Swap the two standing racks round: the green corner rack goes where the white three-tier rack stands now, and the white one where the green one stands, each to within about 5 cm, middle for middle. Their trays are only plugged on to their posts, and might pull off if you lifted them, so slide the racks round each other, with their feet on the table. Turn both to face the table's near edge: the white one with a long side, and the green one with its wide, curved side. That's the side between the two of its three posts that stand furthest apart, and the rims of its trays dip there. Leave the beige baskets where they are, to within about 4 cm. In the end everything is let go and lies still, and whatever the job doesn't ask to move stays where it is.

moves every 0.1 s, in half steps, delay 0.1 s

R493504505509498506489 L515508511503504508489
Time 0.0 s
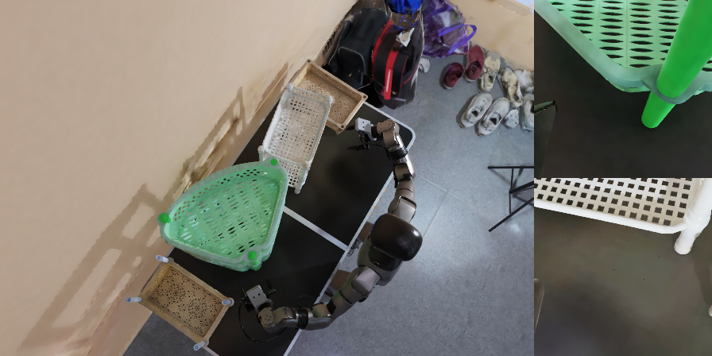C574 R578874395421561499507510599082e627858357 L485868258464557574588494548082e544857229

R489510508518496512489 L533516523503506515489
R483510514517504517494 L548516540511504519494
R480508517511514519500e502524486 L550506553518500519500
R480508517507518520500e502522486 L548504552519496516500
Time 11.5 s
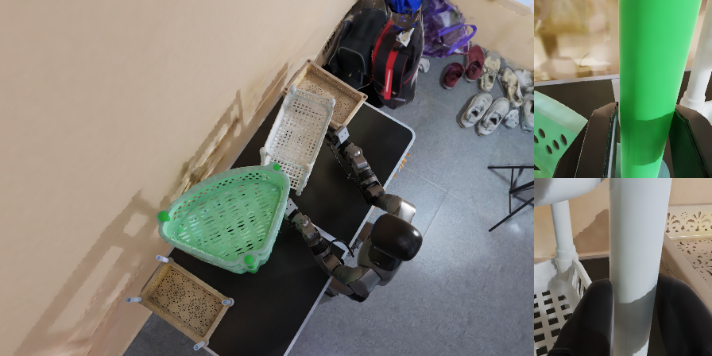C574 R556884412429504570570501571018e605878339 L503877337432516572573501568022e556878270

R537502469 L530500459497526500490
R545502463497502500490 L532500448498530501490
R557502453500504500490 L540500435500538500490
R559502451 L537500435499538498490
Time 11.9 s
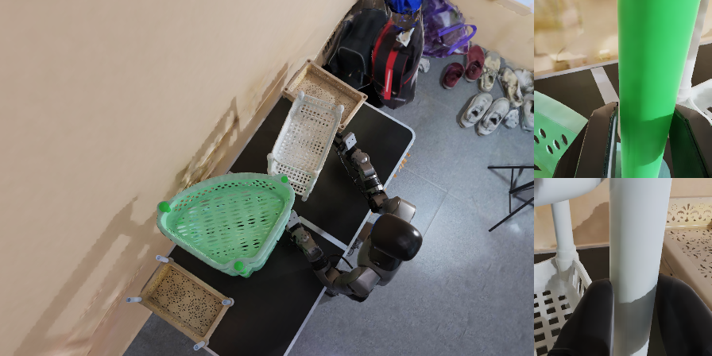C574 R563884405430504571571501570018e610882331 L509877329448516584585501553022e557880257

R560500450500504500490 L536500436499538498490
R560502450497504500490 L534500437500538497490
R560500450 L534500440502538499490
R560500453498504501490 L531500439502536499490
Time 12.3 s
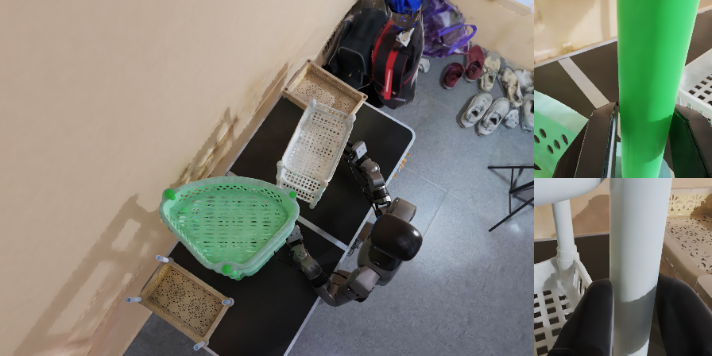C574 R573884397432504573573501568018e617884321 L515877318469517594595501531022e557878245

R540500470e528498463 L520500459502522499490e506488464
R520500486e523498484 L504500478500508500490e504496485
R507500495e522496499 L495500489e503500498
R525500480501502502490 L505502472500512500490
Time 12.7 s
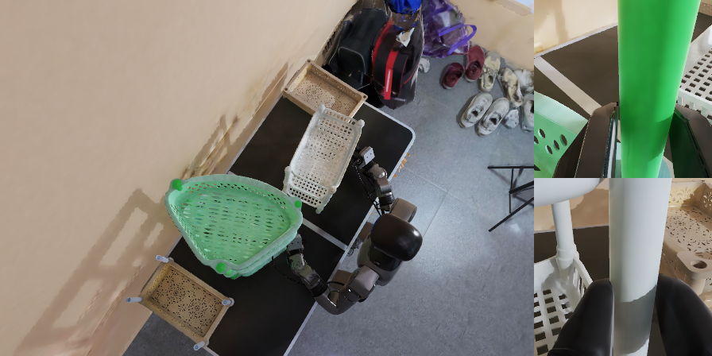C574 R578884393432504574574502568018e621884316 L518877314480516597598501521022e557876239

R525500480e527494479 L505502472500512500490e502492482
R517500486e525494487 L503500480500508500490e500494486
R528500480498502501490 L505502469499514498490
R526500482e527492479 L505502472499512498490e501490480
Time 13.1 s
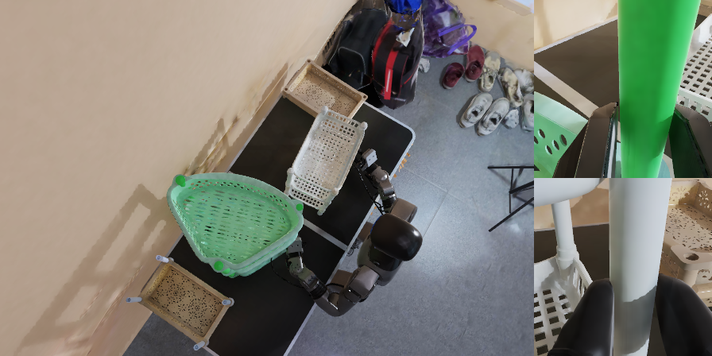C574 R581884390433504575575501567018e625883314 L520877311488517598599501512022e557875238

R517500486e525492487 L502500479500508500490e501494487
R507500495e522494499 L496500488e504498495
R525500480501502502490 L503502473500512500490
R526502482e527488479 L503502473500512500490e500490486
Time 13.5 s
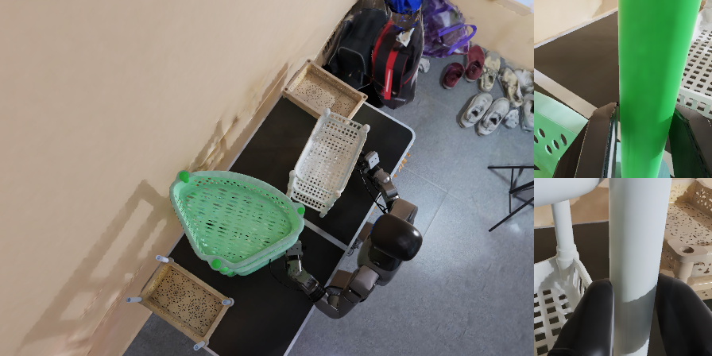C574 R583884388434504575575502566018e629882312 L521877308494517598600501506022e557874236

R519498489e525490487 L501500480500506500490e501492487
R531500481500502500490 L504500471500512500490
R531502481e526486477 L502500472500510500490e500490486
R521498488e525486487 L499500478500506500490e500494490
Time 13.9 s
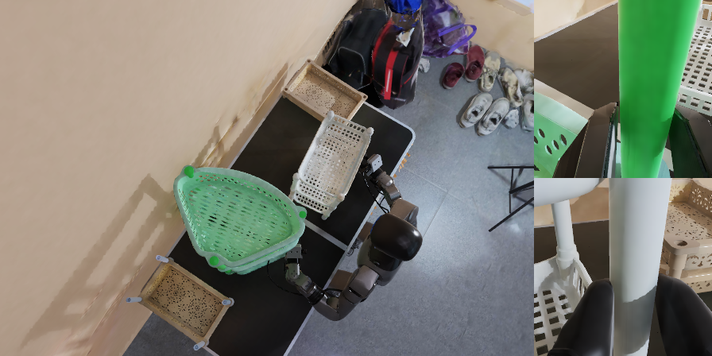C574 R587884385434504575575502566018e633880310 L523877305503517599600501497022e556873234

R510500498e521490502 L494500487e501498494
R532500483498504501490 L500502473500512500490
R533502484e524482478 L500502473500512500490e496490491
R543498475 L504500463500520500490
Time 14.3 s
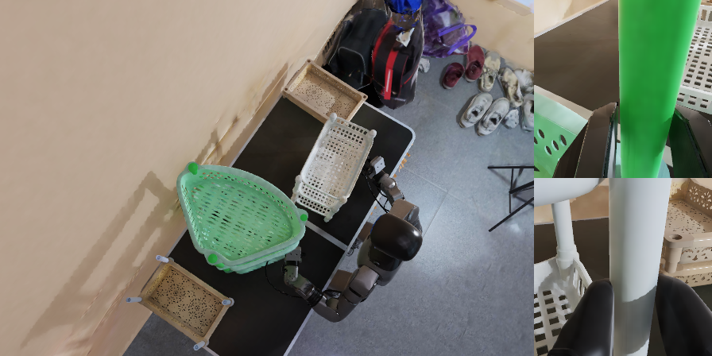C574 R589884383434504575575502566018e637878307 L524877303510516598600500490022e556872234

R532502483e522480479 L499500471499512498490e494490492
R524498488e521484488 L497502478499506498490e497492492
R535500483500506500490 L499502474500512500490
R533498484e521478481 L497500475500512500490e492492496
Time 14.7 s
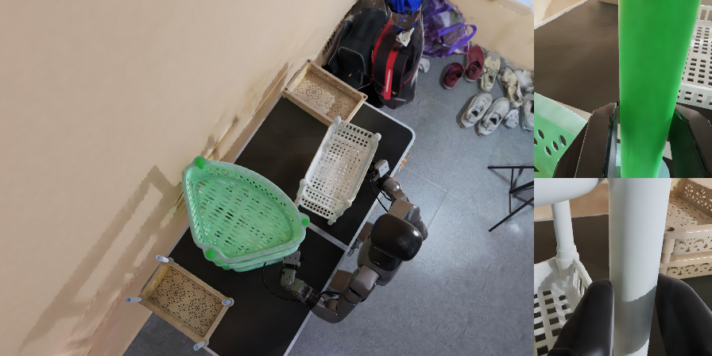C574 R592884380434504575576502566018e640875304 L524877300518516597598500482022e554871233

R544498479501506502490 L500500468498518501490
R530498487e518480485 L498502477498510501490e492490496
R528498490 L498502480498508501490
R519498496e514486495 L495500486e498494494
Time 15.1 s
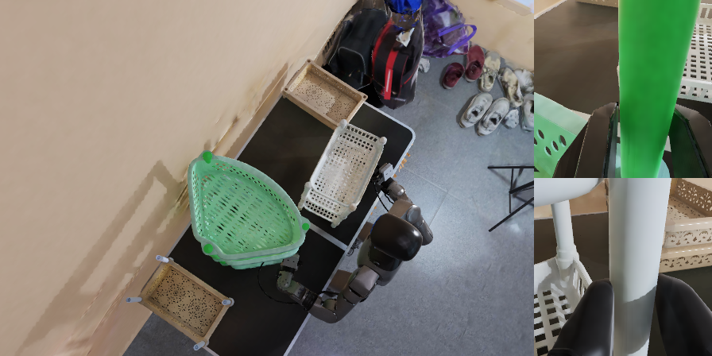C574 R596884377435503576576502565018e643872301 L525877298527516595596500473022e552870233

R532498490 L498502480499508498490
R540500484500506500490 L497500475499514498490
R536500489500506500490e512480482 L497500478500510500490e488486494
R532498490500506500490 L498502480498510501490
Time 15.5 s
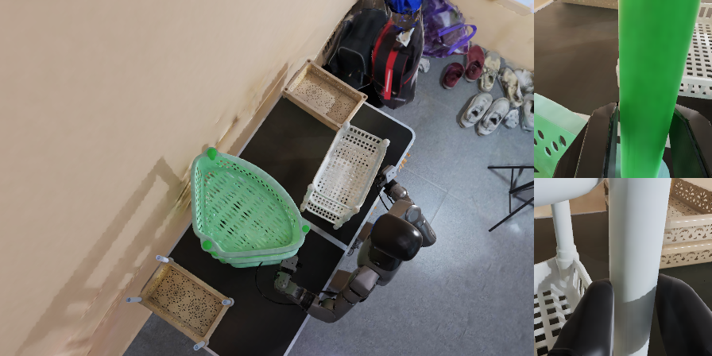C574 R599884375436503576576502564018e645869299 L525877296533516593594500466022e551869233

R532498490500506500490 L498500480500510500490
R529498492500506500490e511482488 L497502482500506500490e492490496
R524498496 L496502483500502500490
R525500494 L494500485498502501490
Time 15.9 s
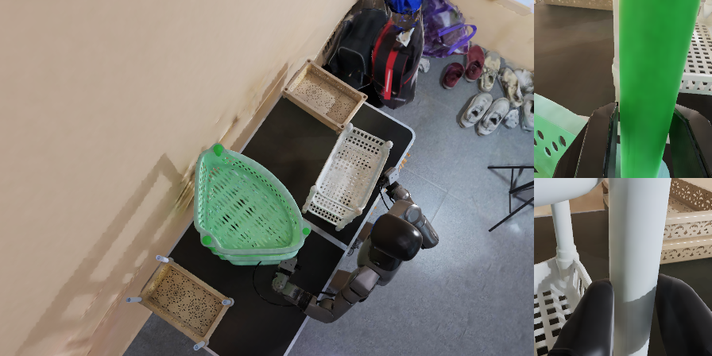C574 R600884373435503576576502565018e646868298 L526877294539515591592500461022e549867233

R531500493500506500490 L493502483497504500490
R534498493499508498490 L495502482497506500490
R533500491499508498490 L495502482498508501490e485478493
R531500493499506498490 L495500482498508501490e484476491
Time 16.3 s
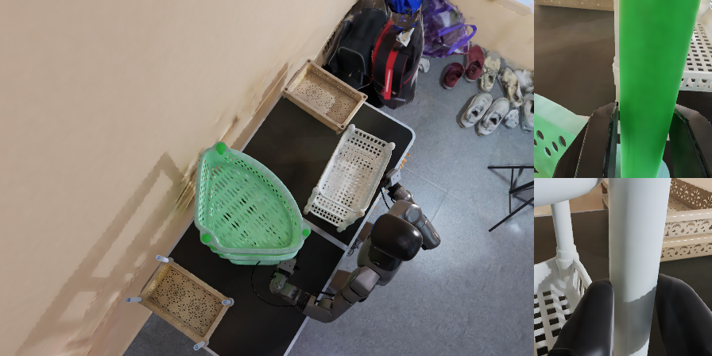C574 R603884372436503577577502564018e647866297 L526877293543516589590500456022e547866234

R527498496 L497500485
R523498498 L498502490
R523498501502506499490 L496500491
R522498499500506497490 L493500490
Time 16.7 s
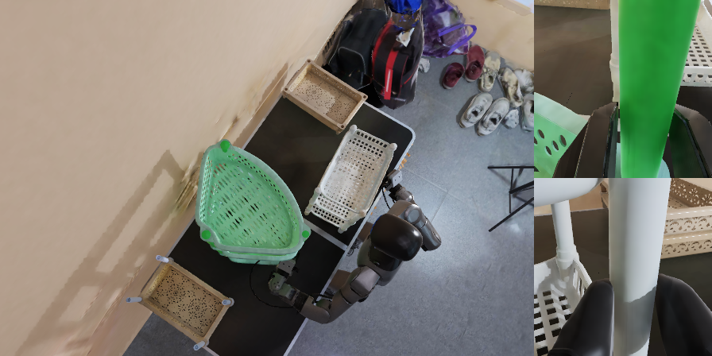C574 R603884371436503577577503564018e647866296 L526877292546516588589500454022e546864233

R523498501500506497490 L493500490
R520500501500506497490 L493500490
R520500501 L494500492
R520500501500506497490 L494500492
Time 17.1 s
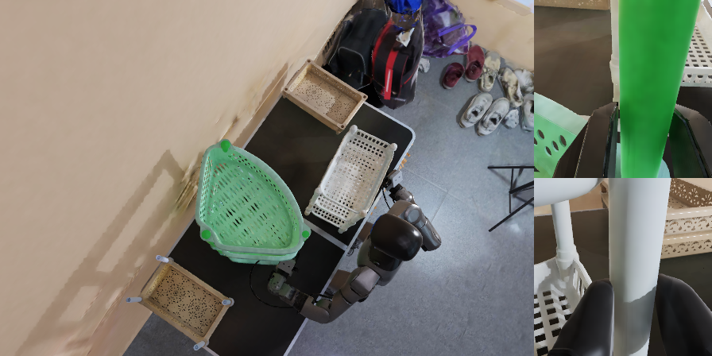C574 R604884371436503577577503564018e647866296 L526877292546516587588500453022e546864233

R520498501 L494500492
R520498501 L494500492
R518498502 L494500492
R518500502 L494500492
R518500502 L494500492
R518498502 L494500495
R520500501 L493500497
R520498501 L496500498
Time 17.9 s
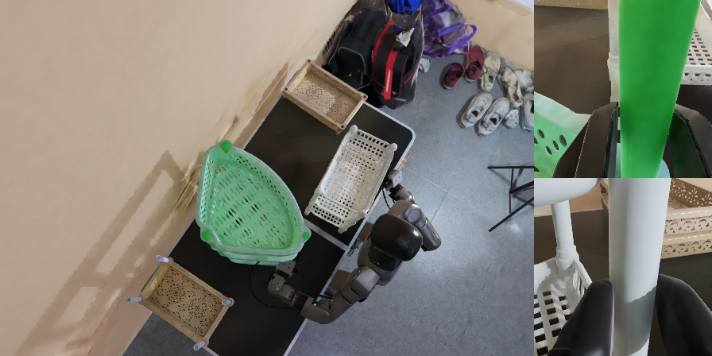C574 R604884371436503577577503564018e647866296 L526877291546516587588500453022e546864233

R520498501
R520500501
R520500501
R520500501
R520498501
R520500501
R516498501
R514498502
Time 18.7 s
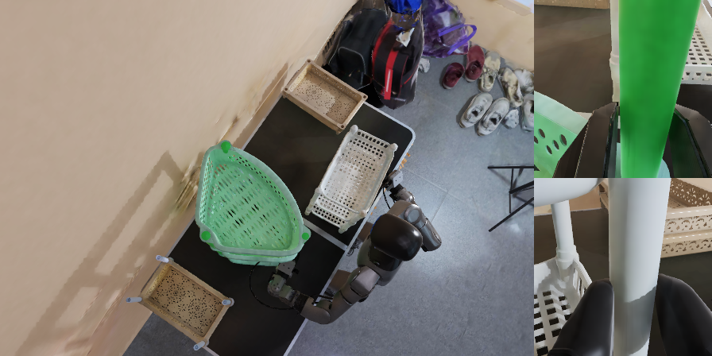C574 R604884371437503577577503563018e647865296 L526877291546516587589500454022e546864233

R514498502
R514498502499504498527 L498500501500498500523
R513498501500504500527 L500500500500500500523
R513502501499504498520 L503500500500502500518
R516504501 L504500499
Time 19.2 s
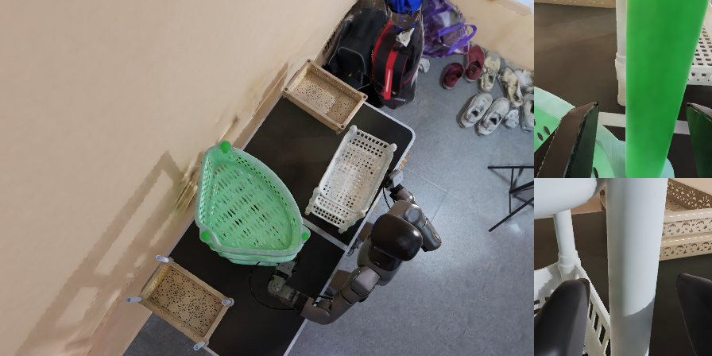C574 R604883371437502577577503563044e647865296 L525877291544516589590500456043e546864232

R516506501 L504500499
R514504500 L504500499
R516506501 L506500501
R507502500498498494500 L503498500500496497500
R500500497498496494500 L501496502499488496500
R502502499498490494500 L501492502502476496500
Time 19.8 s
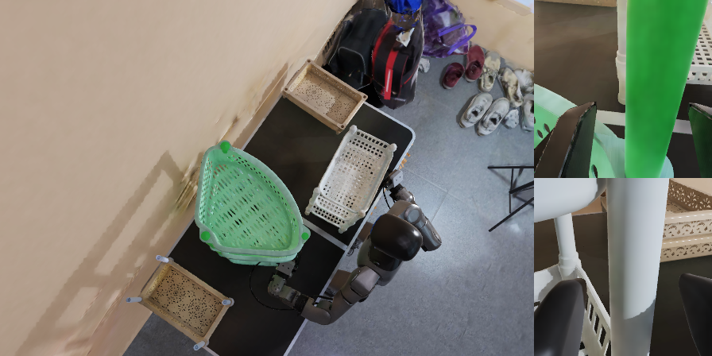C574 R603883371435502576576503565044e647865296 L525877291540517590591498459043e548864231

R506504498495486493500 L501486504506468498500
R512508499494482492500 L499484506507464500500
R516508499493484493500 L496482508508462501500
R517508500494484492500 L495482506507462503500
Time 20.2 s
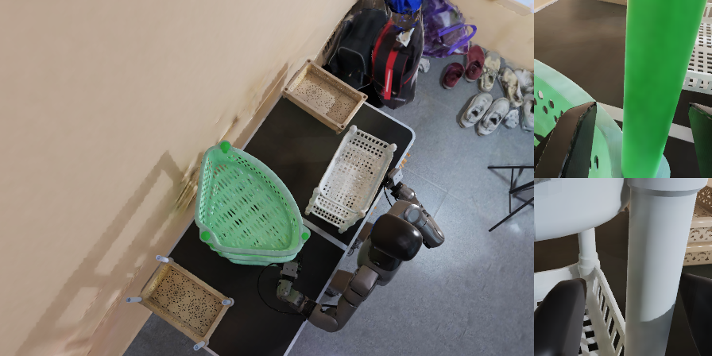C574 R602883370426504567567502574044e650864300 L524877291519515597598498481043e554863225

R517508500495484493500 L495482506507460503500e537492472
R518508502495484493500 L496482505507460503500
R518506502495484493500 L499482506508462501500
R517502503497484492500 L499482506510462503500
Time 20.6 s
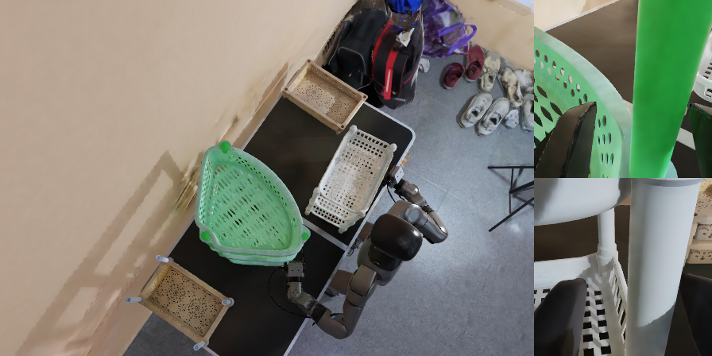C574 R602883370418507557557503582044e653862304 L523875291493513599600499508043e561862221

R517502503497486492500 L498486504507462503500
R520504503497486492500 L500490503504462502500
R520504503497486492500 L500490503502462503500
R520504503497484492500 L501492502502462503500
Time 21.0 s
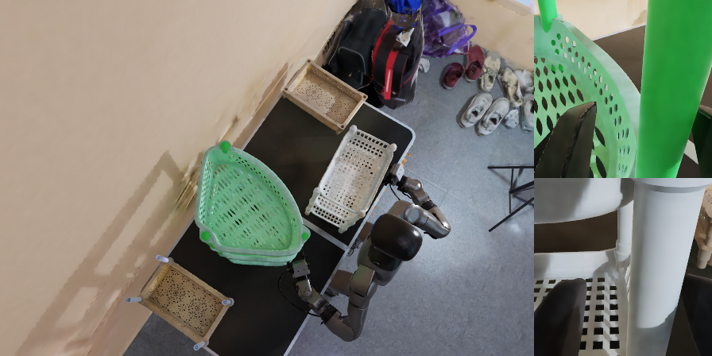C574 R602884369411510545546503589044e655861308 L521873291467509594594498533043e568863219

R518502505498484494500 L503492500502462503500
R519500506498486494500 L506494501504462502500
R519500506498486494500 L504494502504462502500
R518500505498486494500 L504494502502462503500
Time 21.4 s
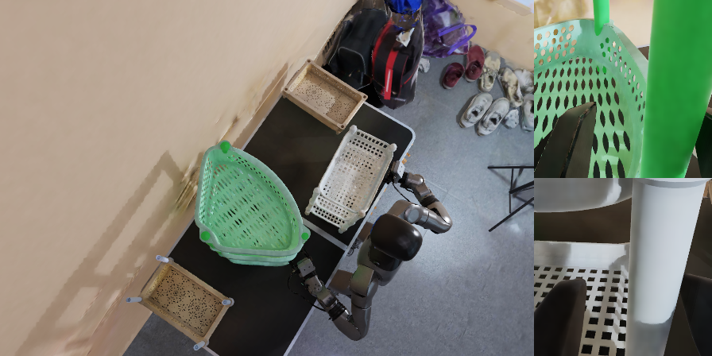C574 R602884368406512533533503594044e656860313 L520871291444507583583499556043e574866221

R517500507500486493500 L506496501501462502500
R517500507500484493500 L507496500501462502500
R517500507500484493500 L506494501501462502500
R519498506500486493500 L507494503502462503500
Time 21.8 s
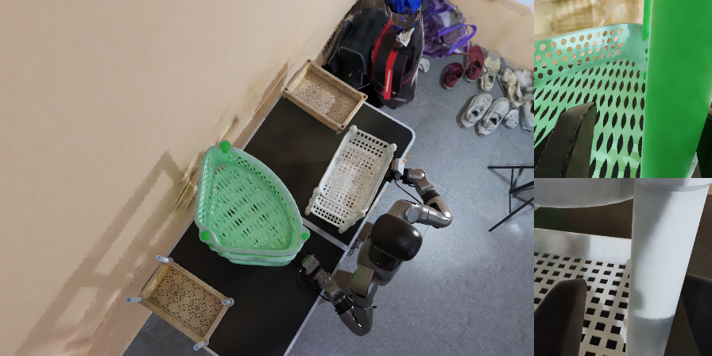C574 R602884368403515519520503598044e656859317 L519871290425505565565499576043e578870225

R519498506501486494500 L508494501501462504500
R519498509501490494500 L510494503500470503500
R517498510499492496500 L511494505500476503500
R517496510 L511496505501488502500
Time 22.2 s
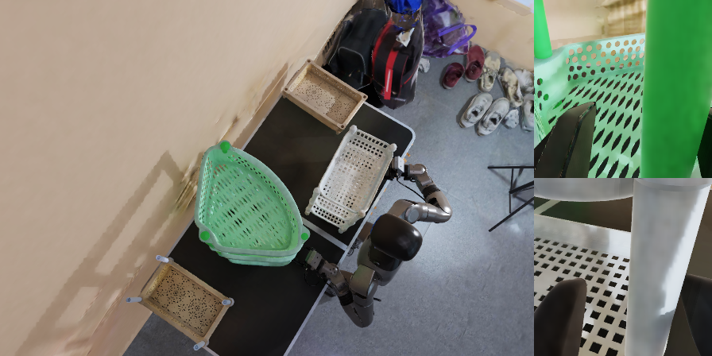C574 R602884367402517508509503600044e656859321 L518870290412503547547501588043e580875230

R517496510 L512498506
R517498510502506499500 L510498508
R515498511502506499500 L510498508
R515496511503506498500 L510498508
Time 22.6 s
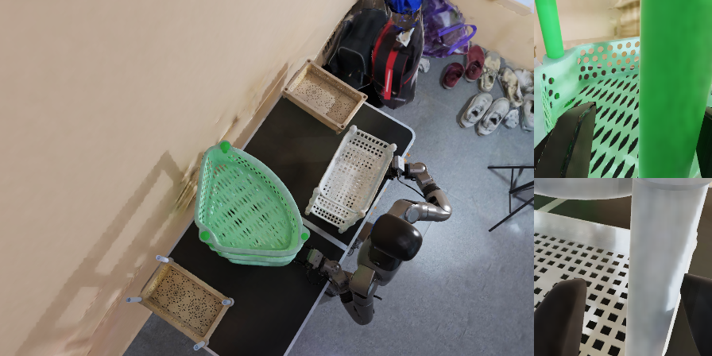C574 R602884367402517507508503600044e656859322 L519870290411503545545501589043e581876231

R517496510500506497500 L510498508
R517498510500506497500 L510498508
R515496511500506497500 L510498508
R515496511500506497500 L510498508
R515496511500506497500 L506496505
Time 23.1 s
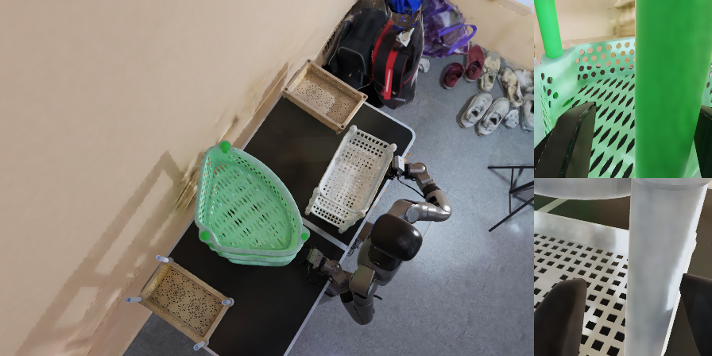C574 R602884367402517507507503600044e656859322 L519870290411503545545501589043e581876231

R515496511500506497500 L505496504
R515496511500506497500 L504498502
R513498508 L504500502
R512500506 L504498502
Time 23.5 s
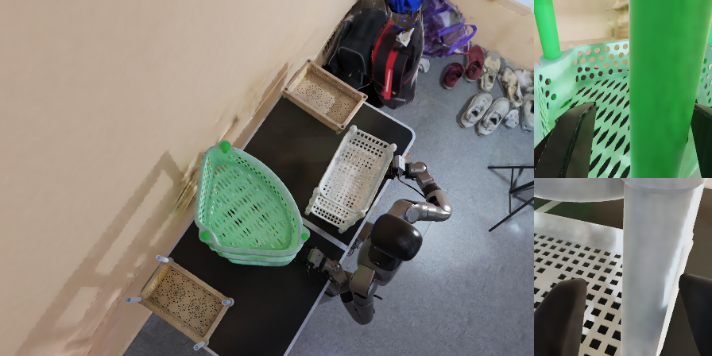C574 R603884368402517507508503600044e656858322 L519869290411502545545501589043e581876232

R512500506 L504498502
R510500508 L504500502
R510500508 L502500503
R510500508 L502500503
R509500506 L504500502
R509498506 L504502502
R509498506
R511498505
R511500505
R509498506
R509498506
R509498506
R509500506
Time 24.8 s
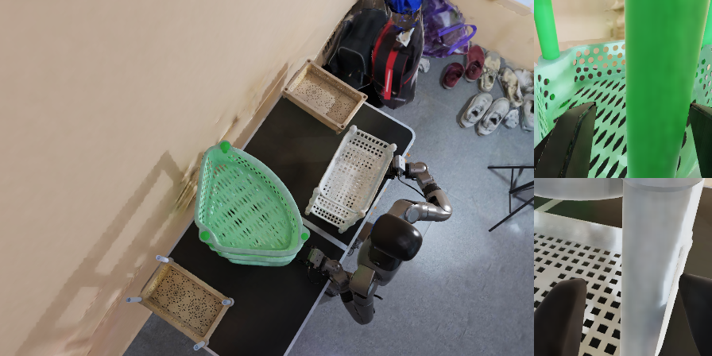C574 R603884368402517508508503600044e656858322 L520869291411502546546500589043e581876232

R511500505
R509500506
R508500504
R508500504
R506498505
R506498505
R508498504 L500498500500500500460
R508500504 L500498500500500500460
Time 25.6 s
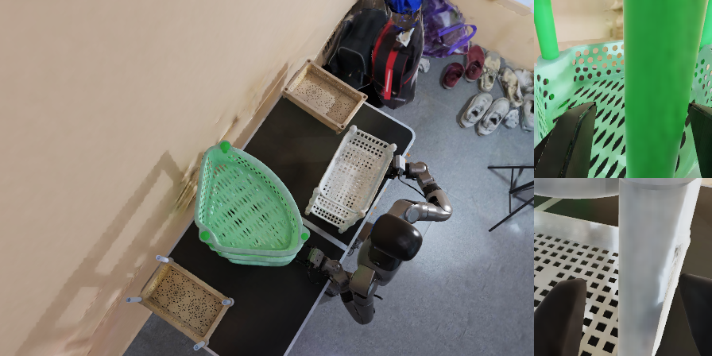C574 R604884368402518508509503600044e656858322 L520869291411502546546500589029e581876232

R508500504 L500500500500500500471
R506500505 L499502498499498498479
R505498504 L499500498499498498479
R505498504 L499502498499498498479
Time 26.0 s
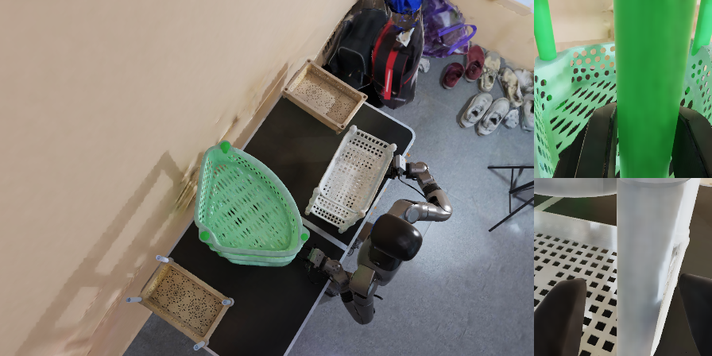C574 R604884368402518508509503600044e656858322 L520869291411502546546500589022e581876232

R505498504 L493502505500506500490
R505500504 L489502512501512502490
R505500504 L480504524501522502490
R505500504 L478504535500532500490
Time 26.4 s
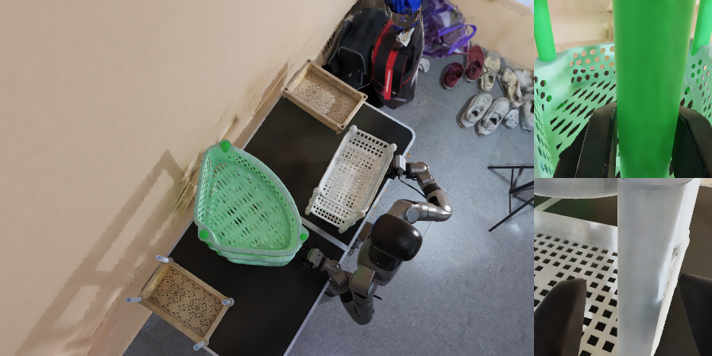C574 R604884368402518508509503600044e656858322 L518869292414501550550501586022e579876231

R505500504 L478504538500538497490
R505500504 L478504538500540497490
R505500504 L477504533500538497490
R505500504 L477504533499538498490
